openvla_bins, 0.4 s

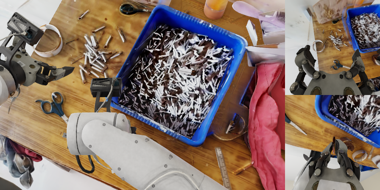R -54 89 944, 10 7 99, 99 -4 -10, 6. L -213 -99 908, 48 -46 75, 81 56 -17, 121. Camera 1008, 0 -31 -95

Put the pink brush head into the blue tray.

163 97 111 138 130 151 0 128 128 128 128 128 128 255
